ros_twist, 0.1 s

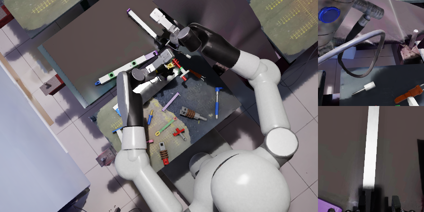R 654 -219 100, 57 6 -82, 18 -98 5, 34. L 519 -153 81, -8 -72 -69, -100 9 3, 27. Camera 329 67 1302, 6 -5 -100, -63 -77 0

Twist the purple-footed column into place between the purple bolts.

right_twist: {linear: {x: 0.004, y: 0.028, z: -0.021}, angular: {x: 0.04, y: 0.02, z: -0.07}}
right_gripper: {position: 0.034}
left_twist: {linear: {x: 0.000, y: 0.000, z: 0.000}, angular: {x: 0.00, y: 0.00, z: 0.00}}
left_gripper: {position: 0.026}
